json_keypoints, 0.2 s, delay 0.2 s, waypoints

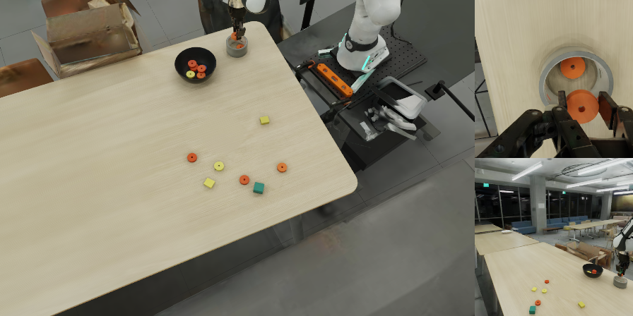R 372 -327 94, 0 0 -100, 27 96 0, 35. Camera 1014 682 1303, -25 -38 -89, -85 53 0
{"arm": {"points": [372.1, -326.6, 214.2, 364.8, -353.2, 94.3, 379.4, -300.4, 94.2]}}

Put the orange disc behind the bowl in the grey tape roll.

{"arm": {"points": [374.9, -328.6, 174.7, 371.9, -338.6, 54.7, 377.3, -319.1, 54.7]}}
